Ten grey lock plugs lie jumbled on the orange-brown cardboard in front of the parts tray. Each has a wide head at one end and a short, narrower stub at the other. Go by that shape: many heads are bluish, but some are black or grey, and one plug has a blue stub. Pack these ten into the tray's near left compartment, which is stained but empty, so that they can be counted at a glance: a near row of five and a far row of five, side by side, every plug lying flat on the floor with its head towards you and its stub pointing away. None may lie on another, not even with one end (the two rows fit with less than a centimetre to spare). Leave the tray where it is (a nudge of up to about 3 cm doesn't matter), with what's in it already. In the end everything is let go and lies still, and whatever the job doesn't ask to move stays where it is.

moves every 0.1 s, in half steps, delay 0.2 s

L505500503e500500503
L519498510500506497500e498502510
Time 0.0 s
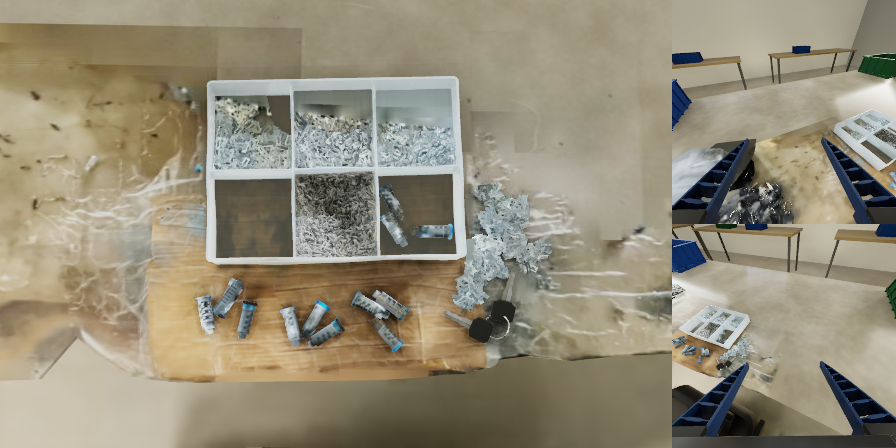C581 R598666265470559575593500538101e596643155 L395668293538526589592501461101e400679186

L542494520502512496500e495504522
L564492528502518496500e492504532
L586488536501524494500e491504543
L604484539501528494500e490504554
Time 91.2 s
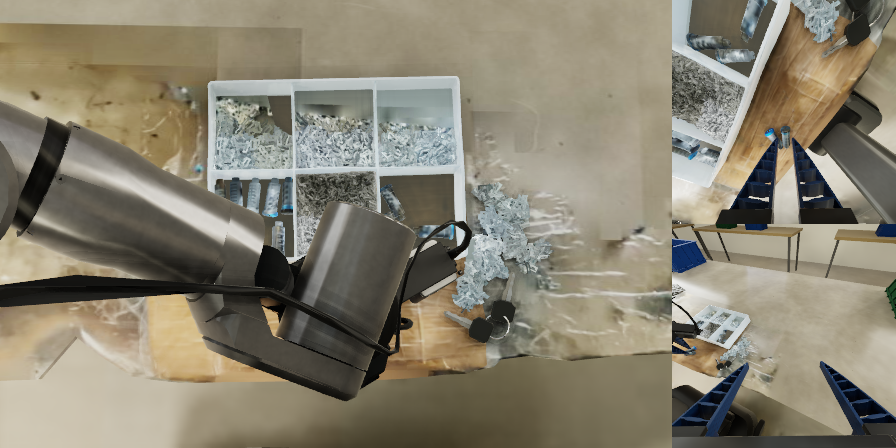C581 R598666265470559575593500538101e596643155 L496718257500600500554500416019e442615272

hold
hold
hold
L501510502
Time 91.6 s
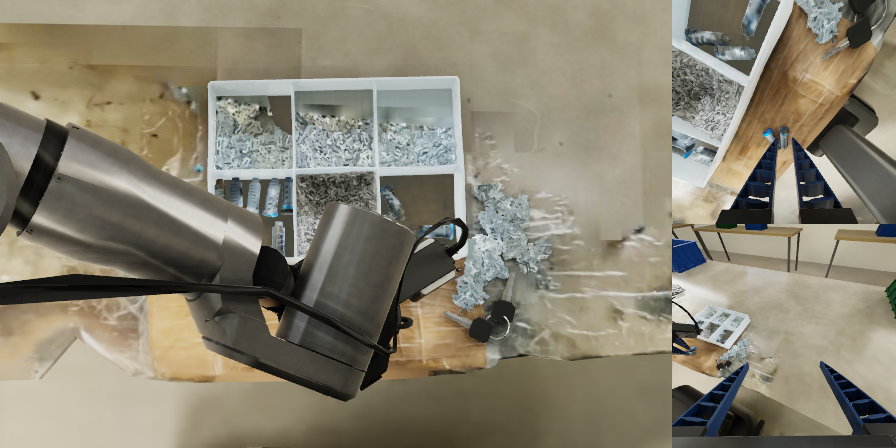C581 R598666265470559575593500538101e596643155 L496718257501600500555500417019e442616273

L501518502
L500520500
L502518499
L502516499
L500514500
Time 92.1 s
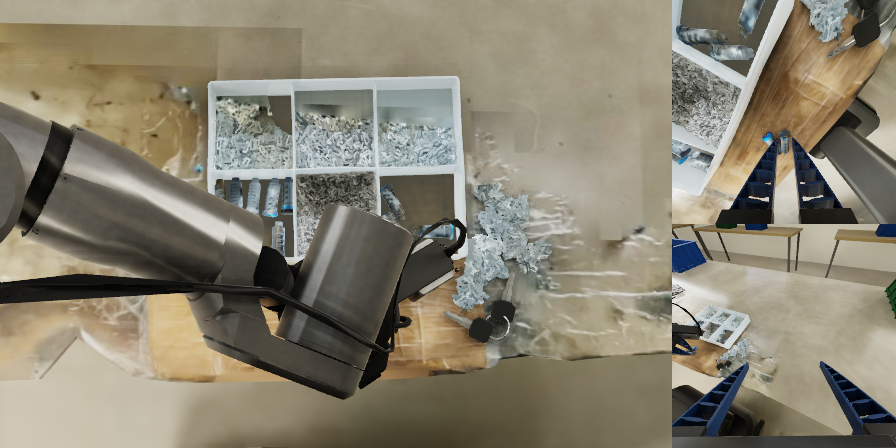C581 R598666265470559575593500538101e596643155 L496721257501600500555500416019e442618273

L500508500500498500489
L500504500500498500489e497514503
L500502497498500501494e496514501
hold
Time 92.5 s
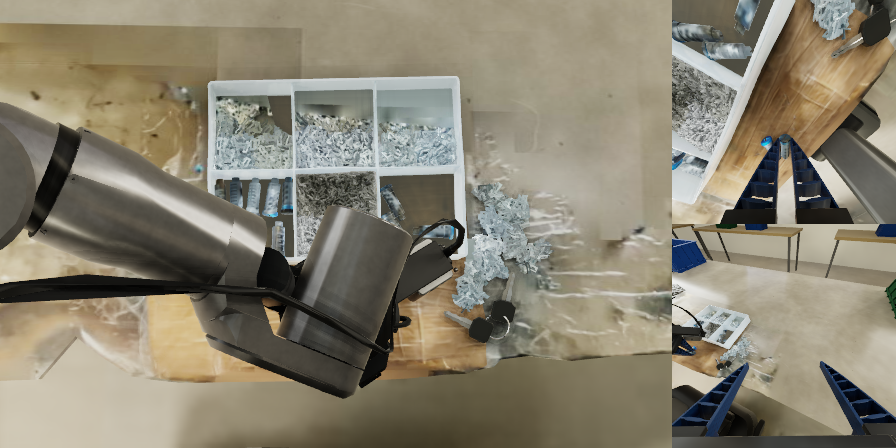C581 R598666265470559575593500538101e596643155 L496723258501600500555500417012e442619273

hold
hold
L497474503500504500504
L495446504500508500500
L492432519502518499500
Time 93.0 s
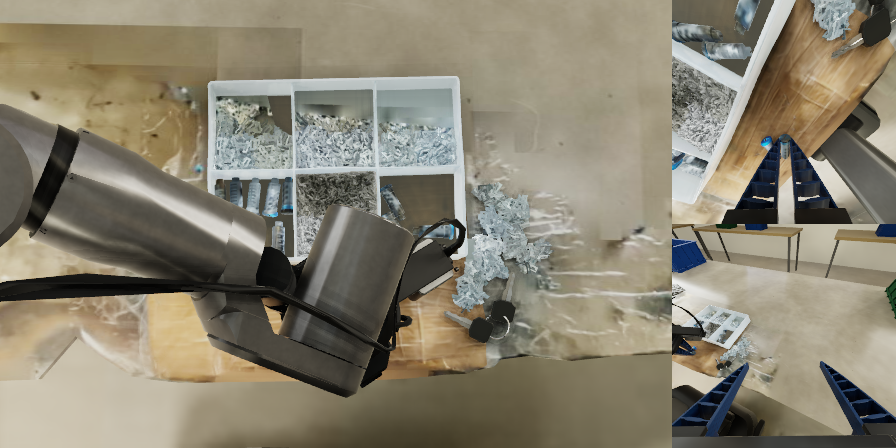C581 R598666265470559575593500538101e596643155 L495721257500600499554499416012e441619273

L487434526502526499500
L490460519502514499500
L498486507
hold
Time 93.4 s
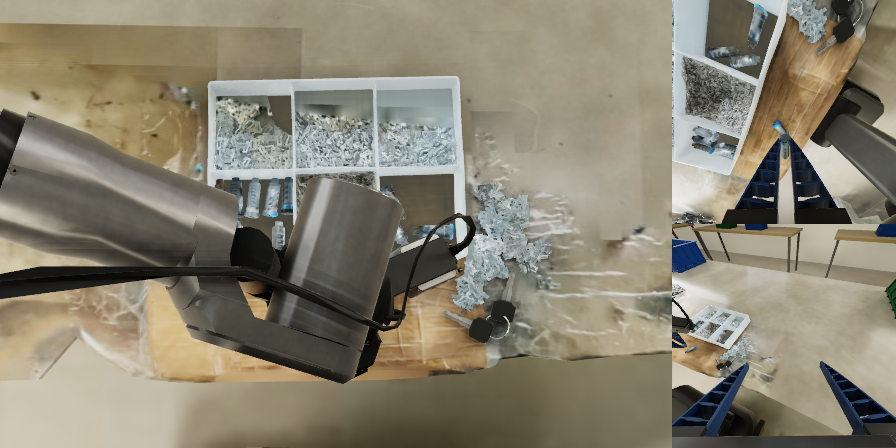C581 R598666265470559575593500538101e596643155 L494710261501600500544499410012e437613272

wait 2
L500498500501548502500
L500498500501596502500
L502500499500610500500
L501500502500608500500
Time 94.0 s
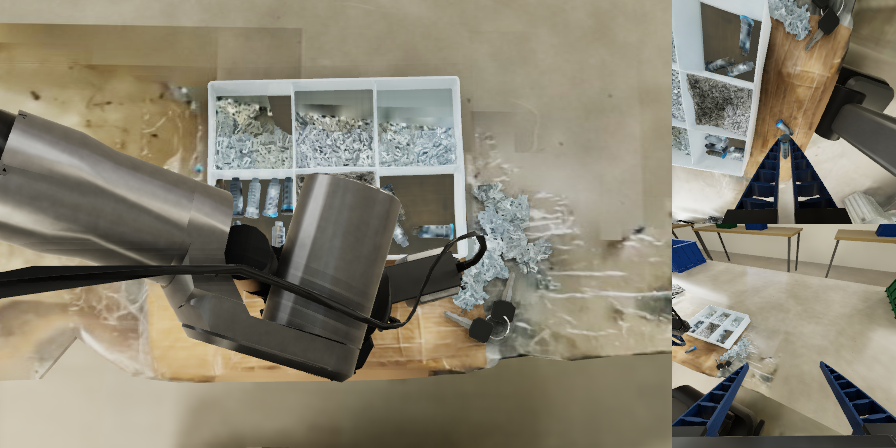C581 R598666265470559575593500538101e596643155 L493710261500600500509500400012e437612272

L502500499500608500500
L502500499500610500500
L482500520503576497500
L462500542505542496500
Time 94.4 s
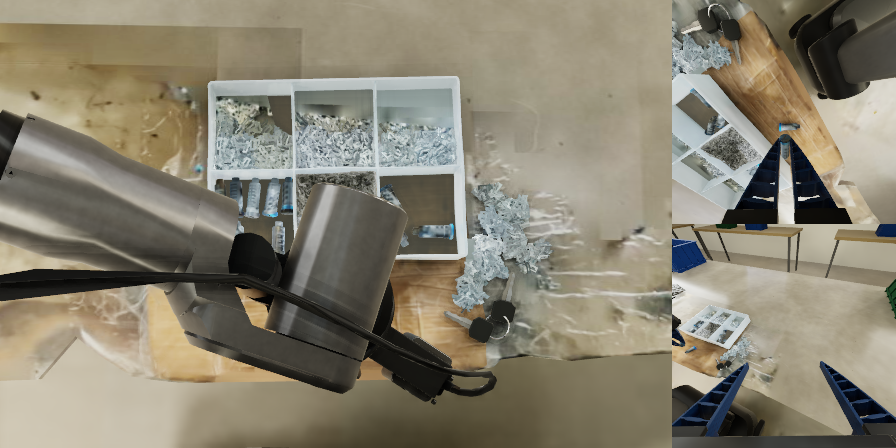C581 R598666265470559575593500538101e596643155 L493710261500600499432500426012e435613272

L451500553503532495500
L452500552503534495500
L455500549505532493500
L457502545502532493500
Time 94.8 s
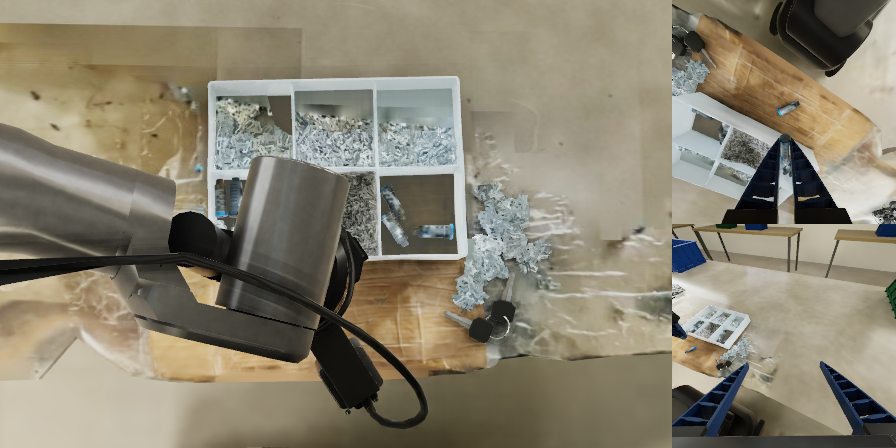C581 R598666265470559575593500538101e596643155 L485709271504600502413504451012e425612270

L465506536502534493500
L471508531502532493500
L481516518502532493500
L488524510501530494500
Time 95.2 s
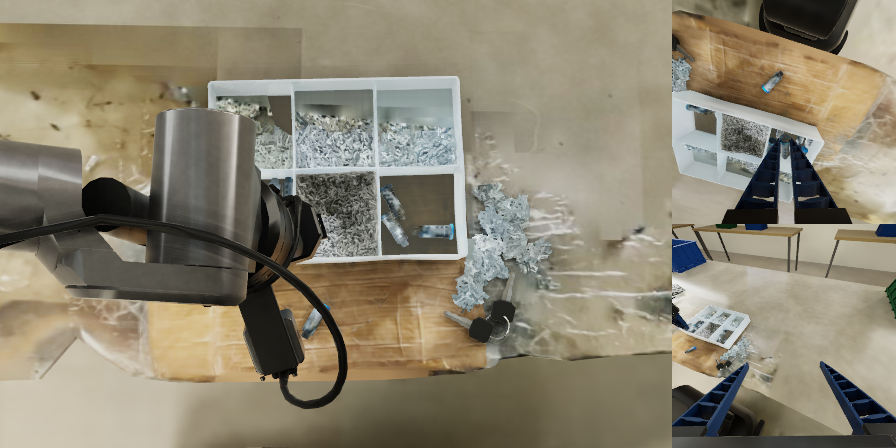C581 R598666265470559575593500538101e596643155 L479710278510599502403510476012e415613267

L494528499499524496500
L496528498500514497500
L497528497502506499500
L499528496
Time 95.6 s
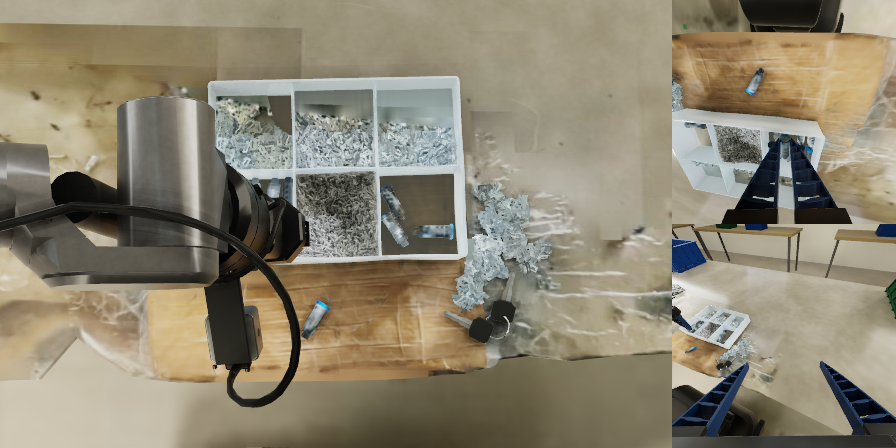C581 R598666265470559575593500538101e596643155 L477715279514599500401514493012e411616266

L501526494
L500524497
L504518502
L508512501
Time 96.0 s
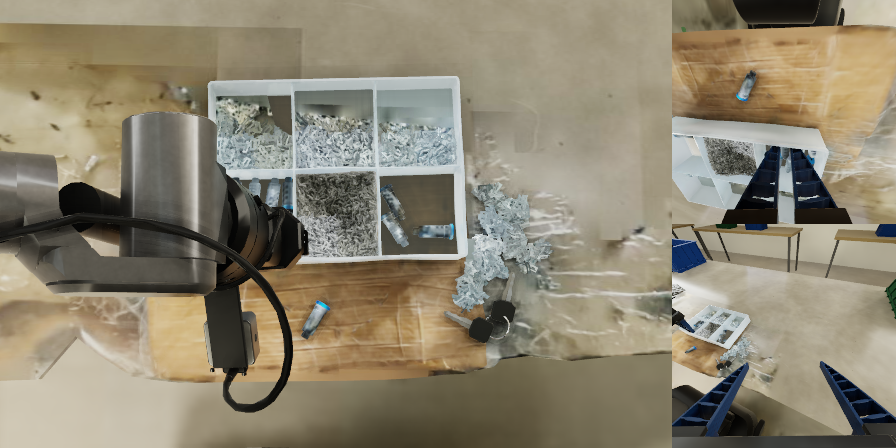C581 R598666265470559575593500538101e596643155 L477720278514599501401514494012e412619266

L513506500
L514502501
L510500502500500500514
L504500505
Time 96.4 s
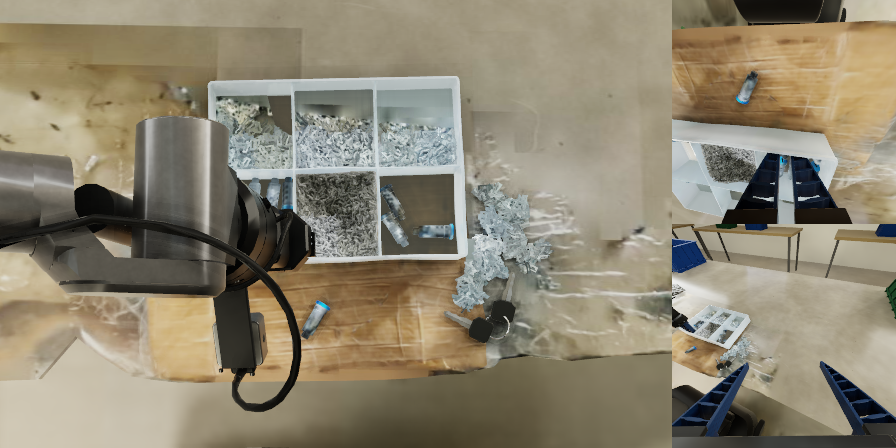C581 R598666265470559575593500538101e596643155 L479721278514599500401514494012e413620267

L501500502500500500496
L504500502500500500490
L503500500500500500495
hold
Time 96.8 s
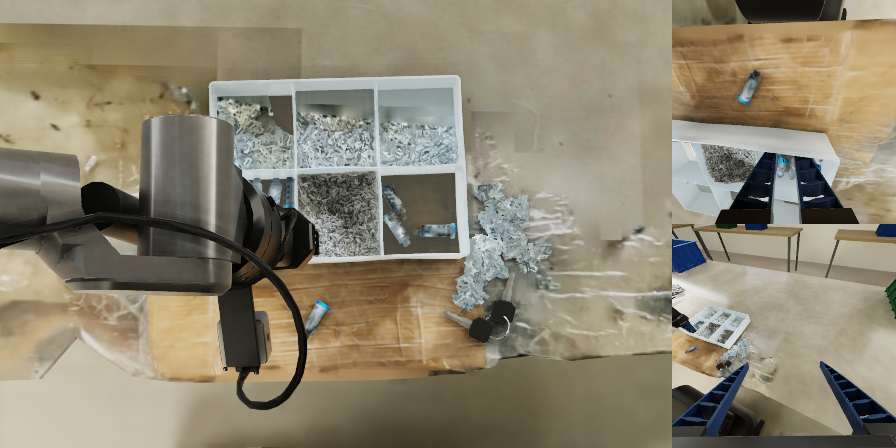C581 R598666265470559575593500538101e596643155 L480722278514599500401514494014e414620268

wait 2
L497474505501500504500
L493450511499500508500
L491440523500500516500
L487442531502500524500
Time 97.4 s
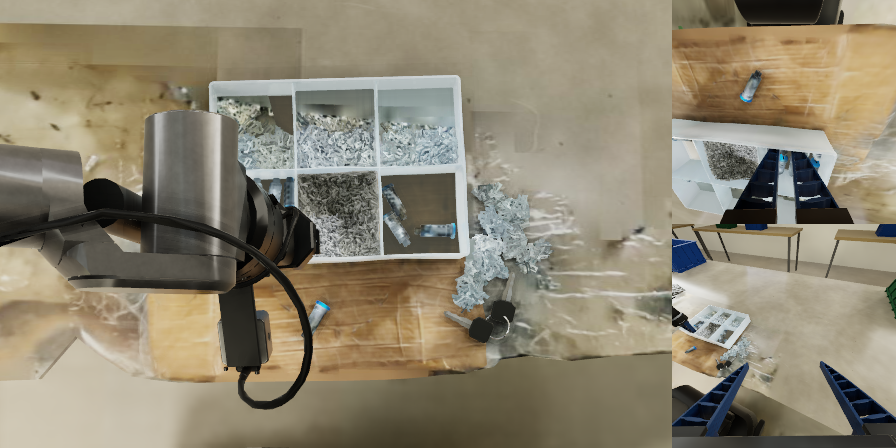C581 R598666265470559575593500538101e596643155 L479717279510599500401510494014e416618268

L496466521501502514500
L504488507
hold
hold
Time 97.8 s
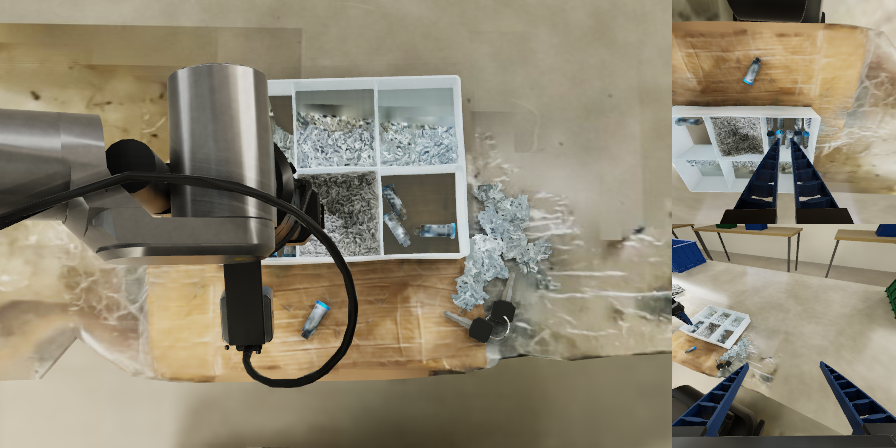C581 R598666265470559575593500538101e596643155 L478709283500600500400500494014e420613269

hold
L497502500498452501500
L497502500498404501500
L500500500500392500500
L500500500500392500500
L515500475500424500510
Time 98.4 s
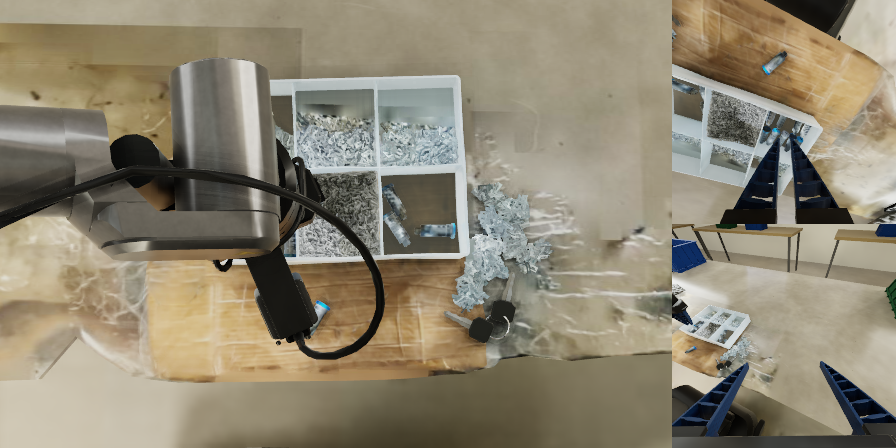C581 R598666265470559575593500538101e596643155 L477709283500600500426500433014e422612269

L532502448500456500510
L526502459498484501506
L520502468498484501500
L522504461500470500500
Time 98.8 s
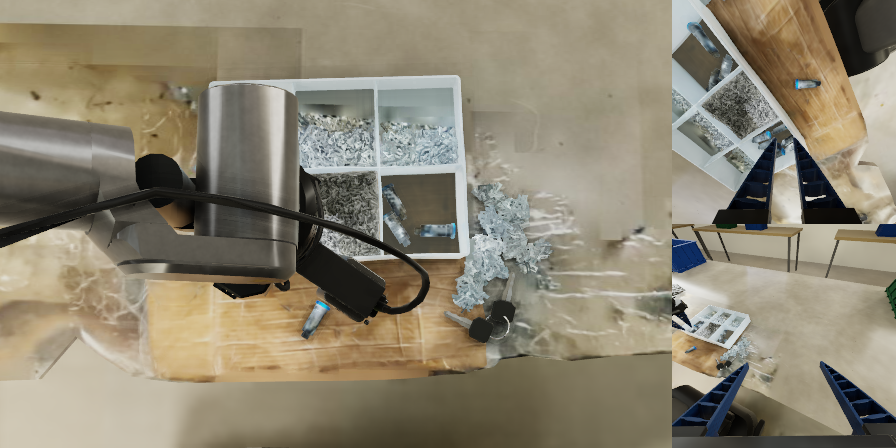C581 R598666265470559575593500538101e596643155 L481710276500600499448500414023e425611270

L524508457500468500500
L519510466500468500500
L517512473500466500500
L515514475500466500500
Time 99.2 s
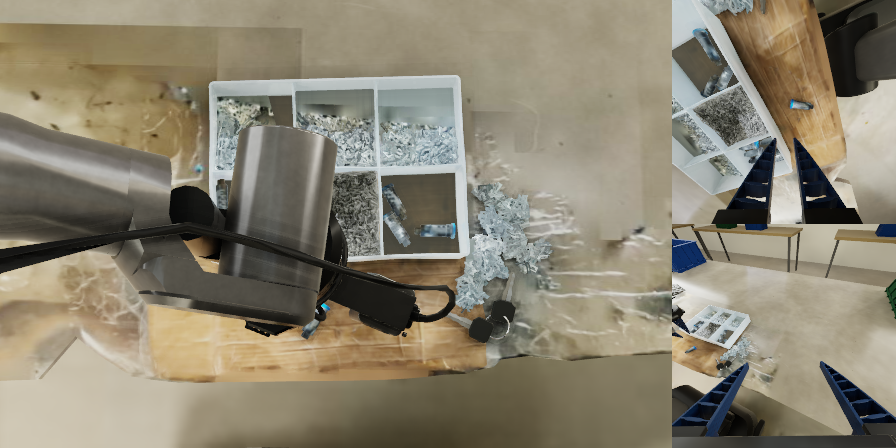C581 R598666265470559575593500538101e596643155 L485711269500600500472500404023e429612271

L512514477500466500500
L509514480500466500500
L506512485500466500500
L506512488498468501500
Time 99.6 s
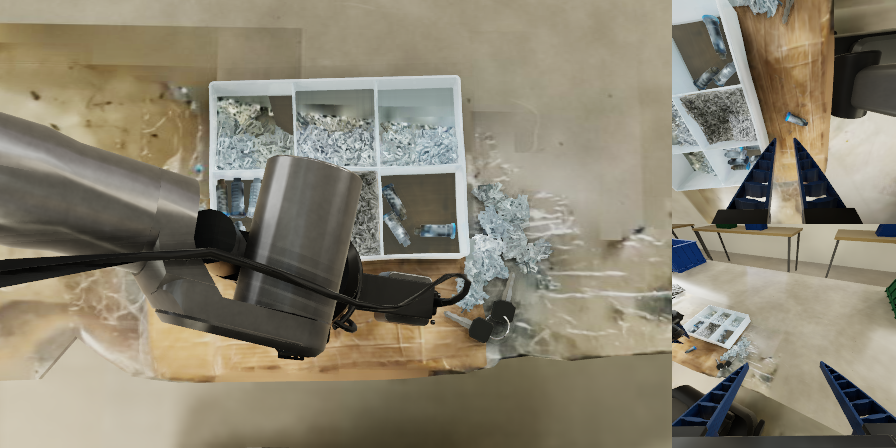C581 R598666265470559575593500538101e596643155 L488713265501600500498500400023e433613271

L504510489498466501500
L505510491500464500500
L505510491500466500500
L504510489500466500500
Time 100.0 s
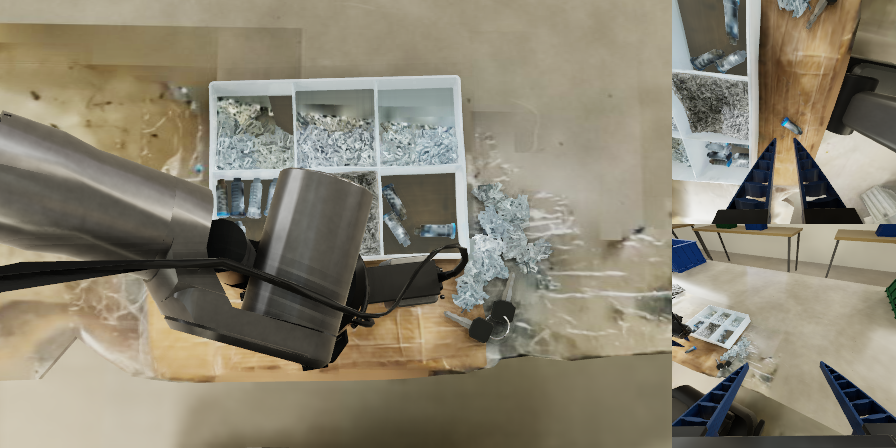C581 R598666265470559575593500538101e596643155 L489715263501600500525500403023e434614272

L502508493500480500500
L502506493500484500500e498514501
L504508492500474500500
L504506492497480500500
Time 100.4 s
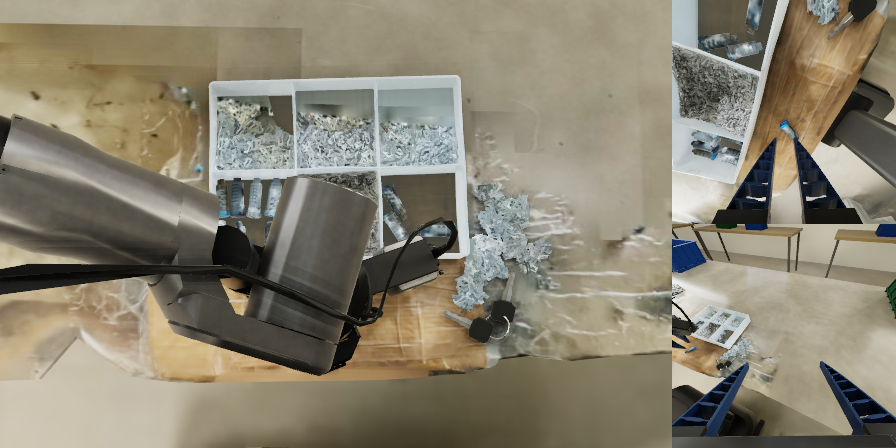C581 R598666265470559575593500538101e596643155 L490716262500600501543500410023e435615272

L504506492498480501500
L505506493500470500500
L503506495500480500500
L499504496500494500500
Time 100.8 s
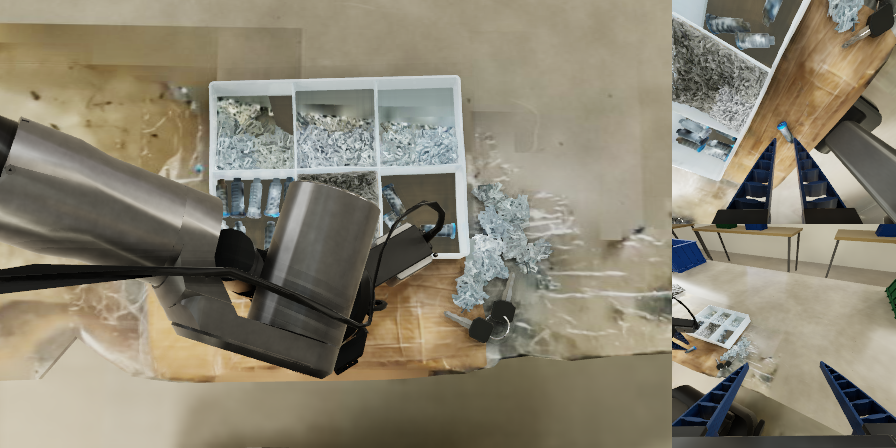C581 R598666265470559575593500538101e596643155 L491718260500600500560500420023e435617272

L499502496
hold
hold
hold
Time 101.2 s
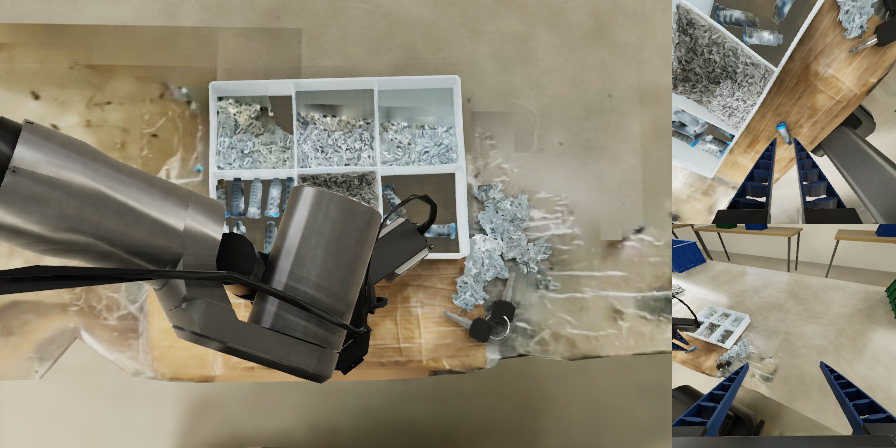C581 R598666265470559575593500538101e596643155 L491718260500600500562500421023e435618273

L500510500
L500520500
L500520500
L500516500
L500514500
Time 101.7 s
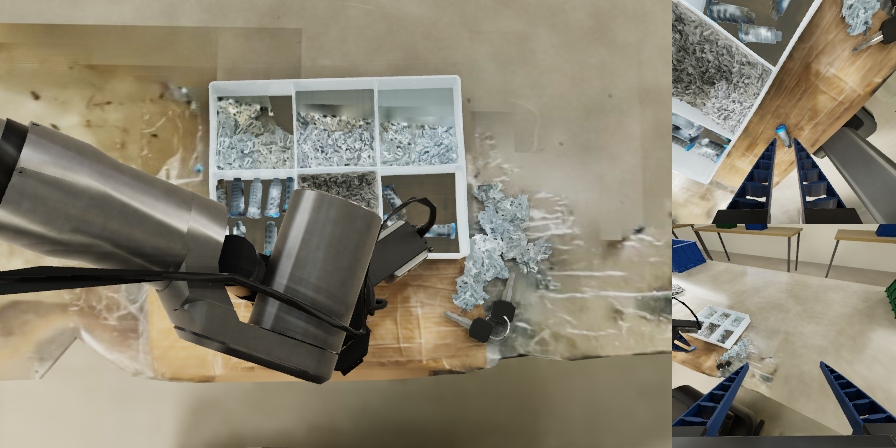C581 R598666265470559575593500538101e596643155 L491721260500600500561500421023e436619273

L500514500
L500508500500500500484e496516501
L500504500500500500484e493514501
L501500502500500500492
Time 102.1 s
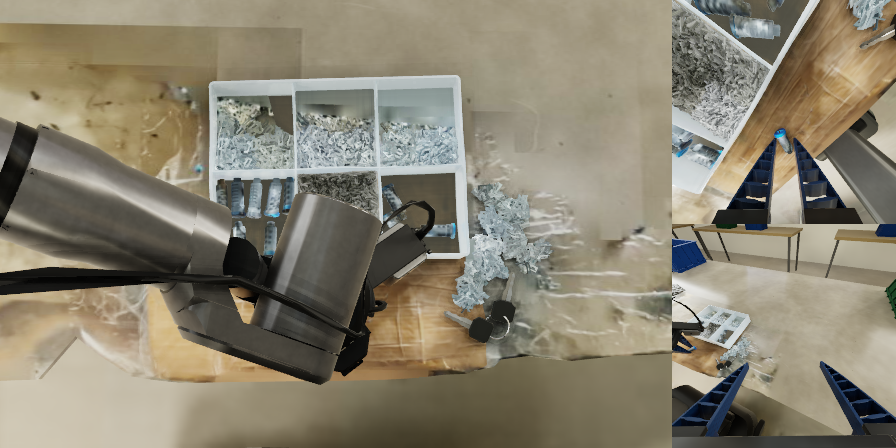C581 R598666265470559575593500538101e596643155 L491723260500600500561500421016e436621273

hold
hold
hold
L498472504500502500504
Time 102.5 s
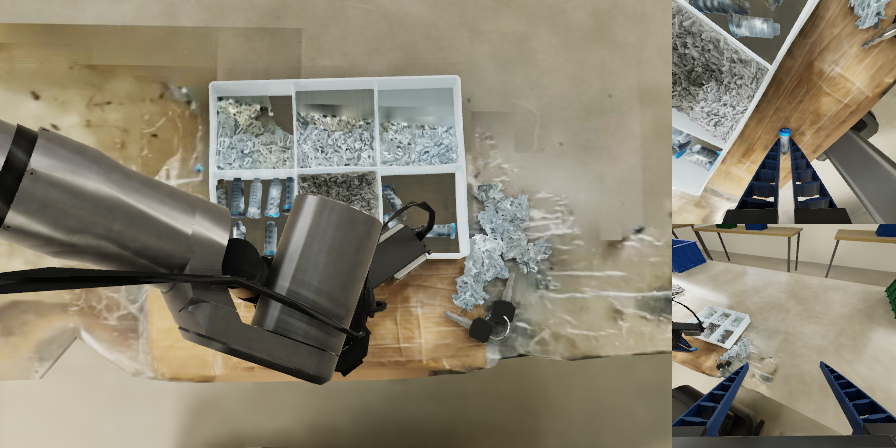C581 R598666265470559575593500538101e596643155 L491723260500600500561500421012e435621273

L495444507500506500500
L492432519502518499500
L489434524502526499500
L494460518502514499500
L501486507
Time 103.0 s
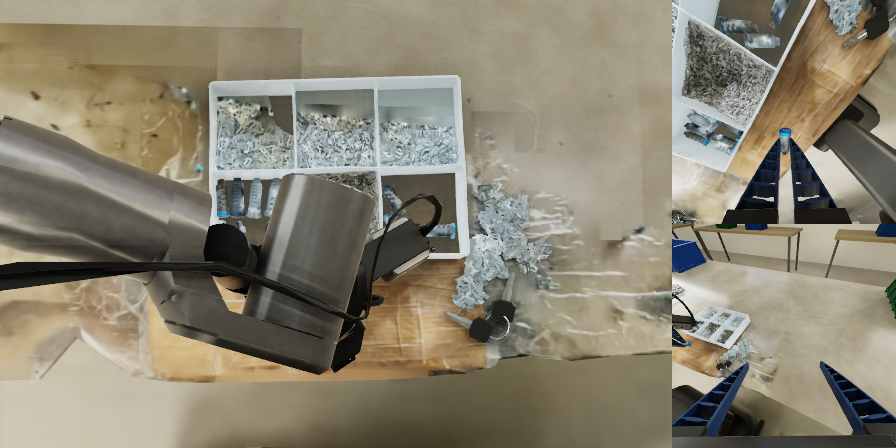C581 R598666265470559575593500538101e596643155 L489711262500600500551500414012e433616272

hold
hold
L499500498500548500500
L499500498500596500500
L502500499500610500500
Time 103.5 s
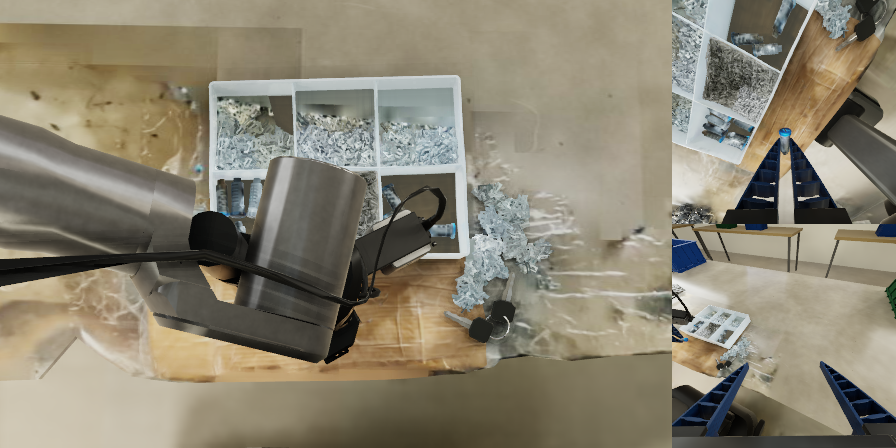C581 R598666265470559575593500538101e596643155 L489710263501600500537500407012e431614271

L502500499500610500500
L502500499500608500500
L500500497501608502500
L485500520501578502500
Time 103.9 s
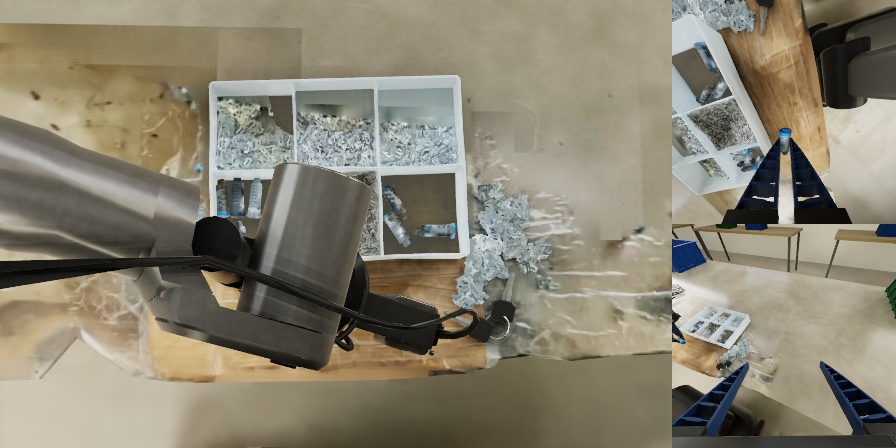C581 R598666265470559575593500538101e596643155 L489710264500600499456500410012e431614271

L469498541500548500500
L460500556500536500500
L461502553500536500500
L464502547500536500500
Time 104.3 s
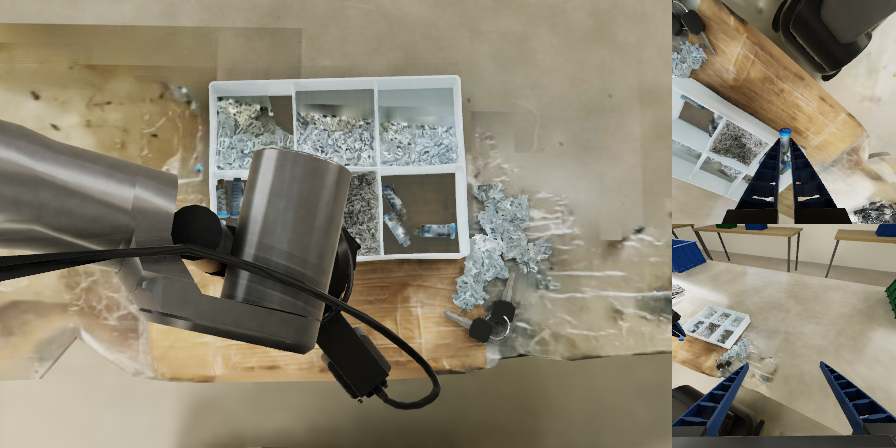C581 R598666265470559575593500538101e596643155 L484709271500600500419500441012e427614271

L467500542500534500500
L475504533500536500500
L479508528500536500500
L487518516500536500500
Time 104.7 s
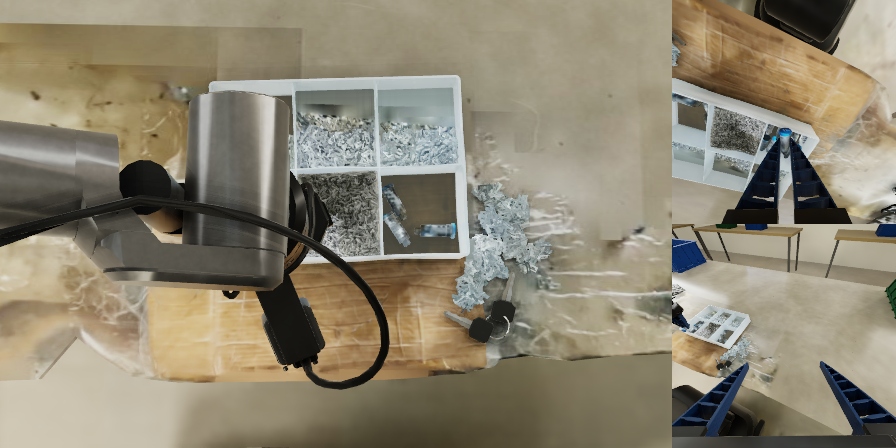C581 R598666265470559575593500538101e596643155 L478710279500600500406500467012e420614269

L492524509500536500500
L496528498500528500500
L498530494500516500500
L500530490498508501500
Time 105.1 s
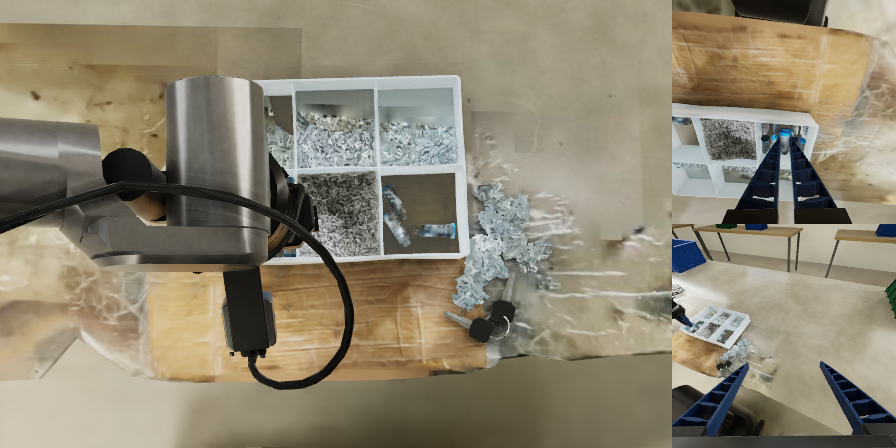C581 R598666265470559575593500538101e596643155 L476714282500600501400500491012e419616269

L501528492
L500524497
L500522500
L500512500500500500514
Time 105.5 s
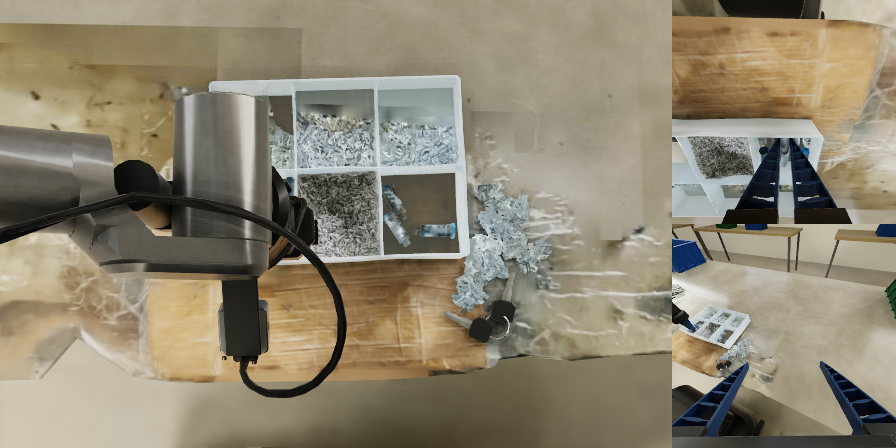C581 R598666265470559575593500538101e596643155 L476719281500600500400500494012e419619269

L500504500
L500502500500500500496
L500502500500500500490
L500502500500500500494
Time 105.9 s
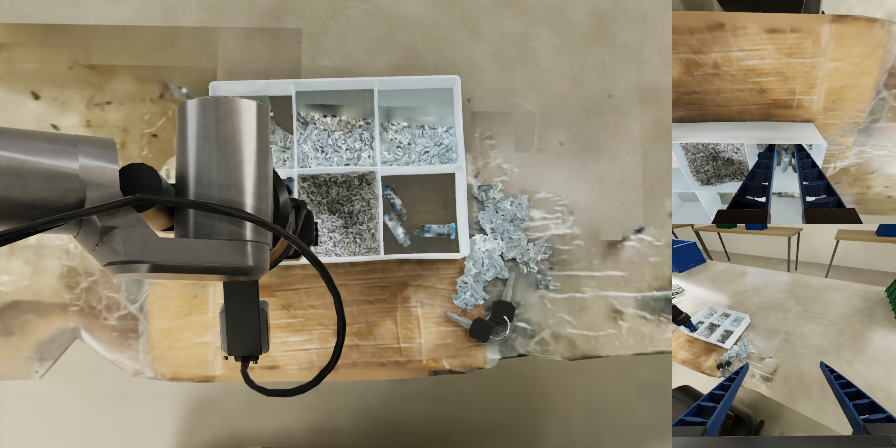C581 R598666265470559575593500538101e596643155 L476720281500600500400500494019e420620270

hold
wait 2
L501478502
L501456504
L502442512
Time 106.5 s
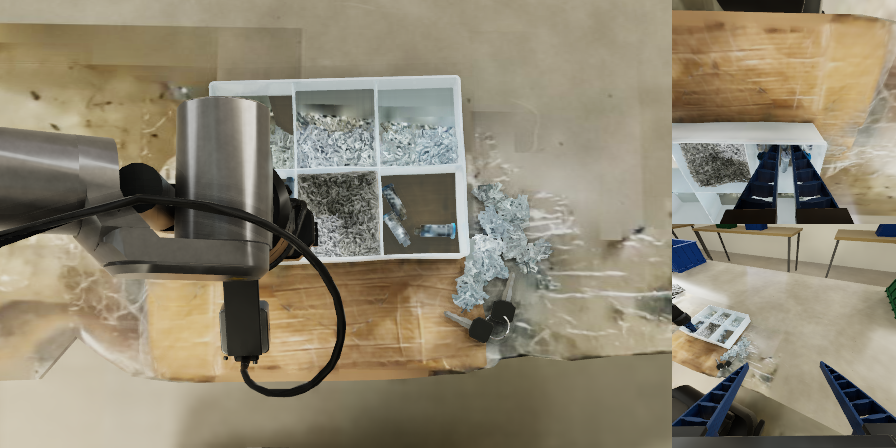C581 R598666265470559575593500538101e596643155 L476720280499600499400499494014e419619269

L501444514
L502466512
L501486507
hold
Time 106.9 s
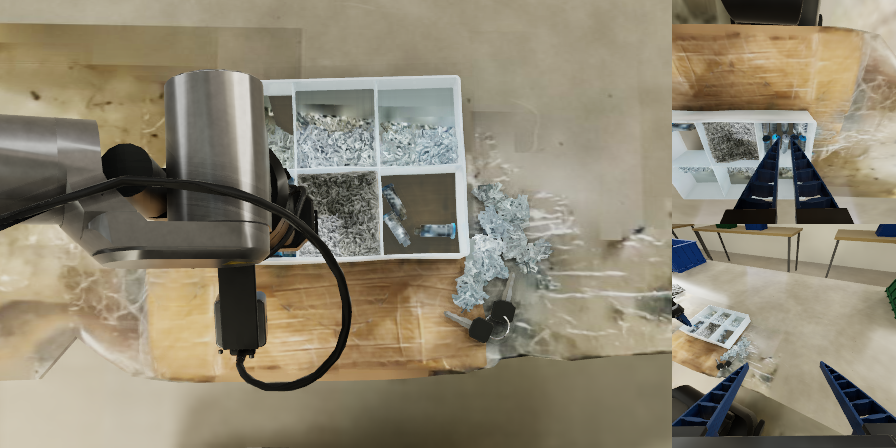C581 R598666265470559575593500538101e596643155 L476710282500600500400500495014e419615269

hold
L500480516500500500537
L498464530500500500537
L500456538502498499523
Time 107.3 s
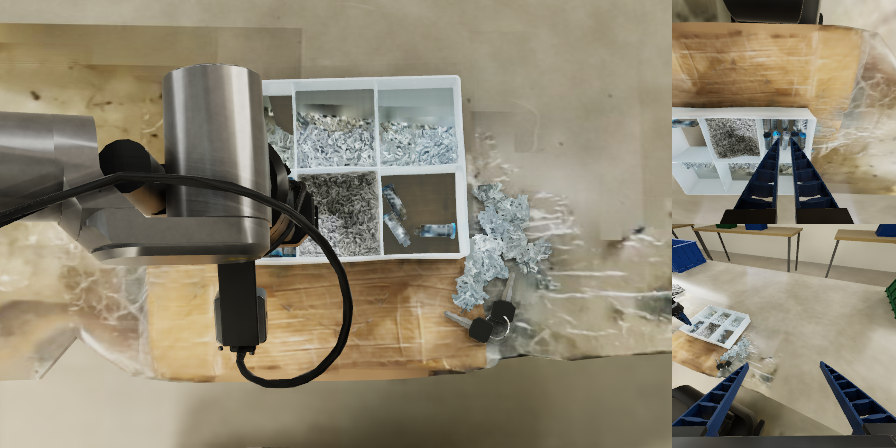C581 R598666265470559575593500538101e596643155 L476709283499600499400499495027e418613268

L500456538502498499505
L500456538
L500456538e509468495
L501472523e507474496
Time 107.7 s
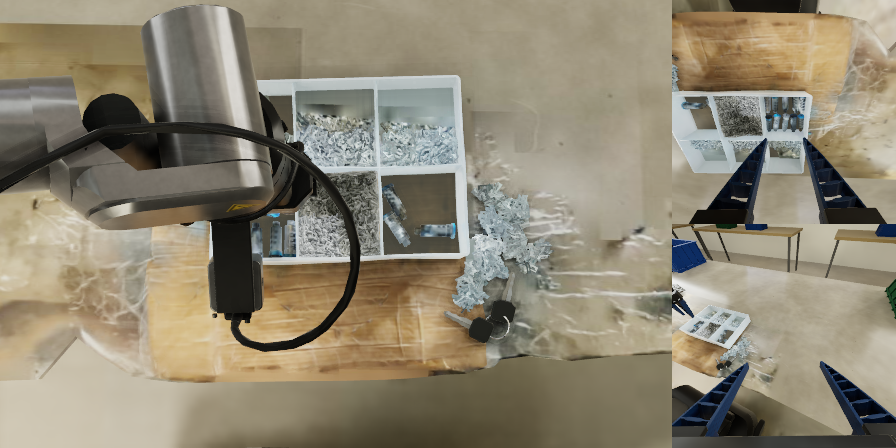C581 R598666265470559575593500538101e596643155 L476700291500600500400500495050e419610268

L498490510
hold
hold
hold
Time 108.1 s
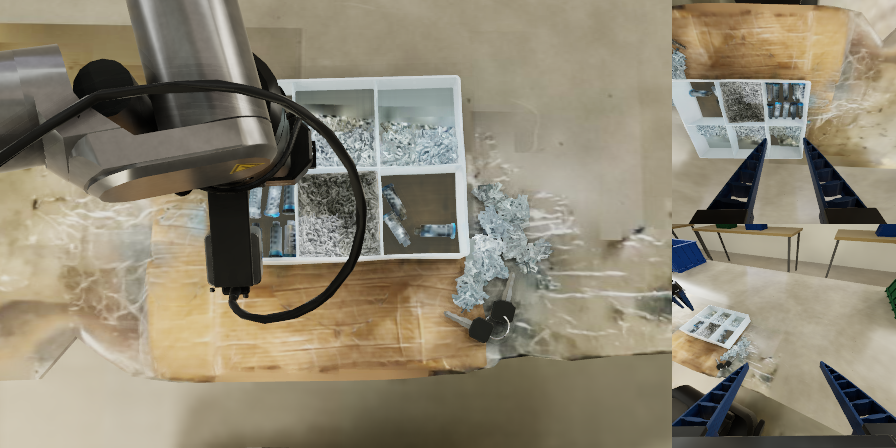C581 R598666265470559575593500538101e596643155 L476697294500600500400500494050e420607267

hold
hold
hold
hold
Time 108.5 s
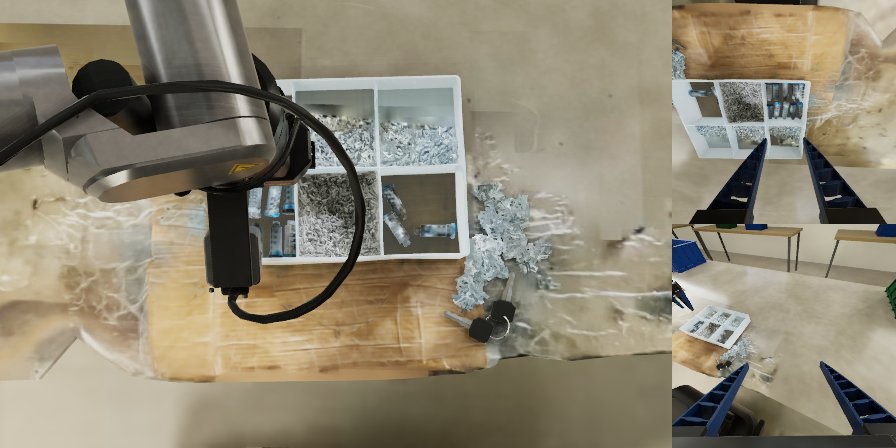C581 R598666265470559575593500538101e596643155 L476697293500600500400500494050e419607267

hold
hold
hold
hold
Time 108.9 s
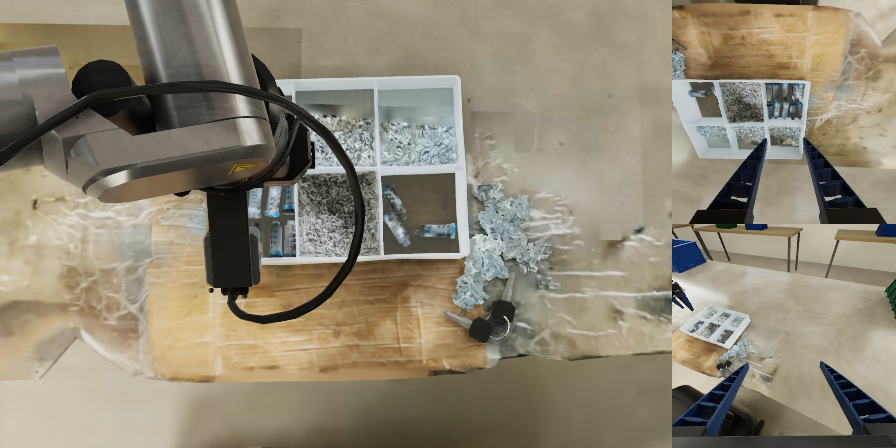C581 R598666265470559575593500538101e596643155 L476697293500600500400500494050e419607267

hold
hold
hold
hold
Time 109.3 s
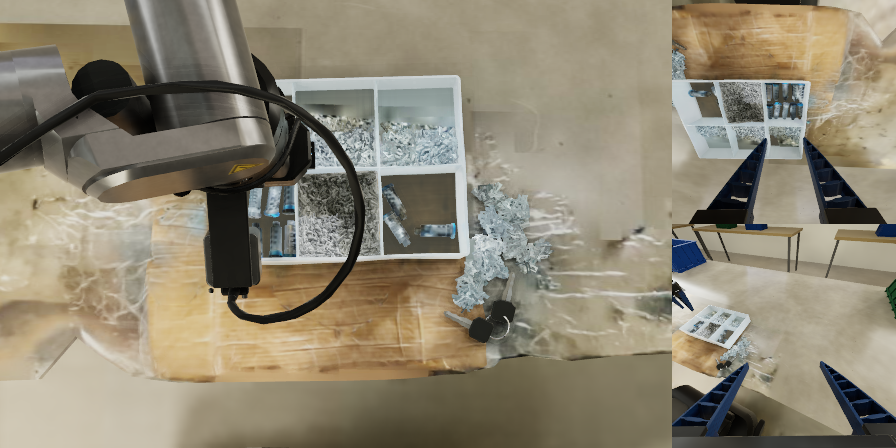C581 R598666265470559575593500538101e596643155 L476697293500600500400500494050e419607267

done
